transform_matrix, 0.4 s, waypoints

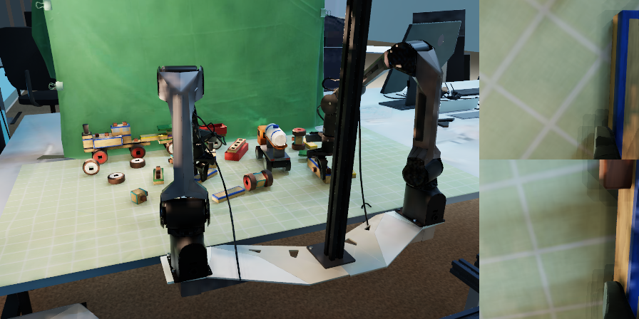R 255 -195 27, -1 0 -100, -15 -99 0, 31. L 397 175 20, 15 -21 -97, -82 -58 0, 31. Camera -689 424 499, 88 -31 -36, -33 -94 0
right matrix: 0.988 -0.152 -0.007 0.255 -0.152 -0.988 -0.003 -0.195 -0.006 0.004 -1.000 0.027; gripper: 0.031
left matrix: 0.558 -0.817 0.147 0.397 -0.789 -0.577 -0.211 0.175 0.257 0.002 -0.966 0.020; gripper: 0.031

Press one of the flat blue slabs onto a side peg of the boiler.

right matrix: 0.992 -0.122 0.022 0.252 -0.123 -0.992 0.013 -0.191 0.021 -0.016 -1.000 0.063; gripper: 0.019
left matrix: 0.521 -0.838 0.161 0.394 -0.813 -0.545 -0.207 0.170 0.261 -0.023 -0.965 0.054; gripper: 0.019
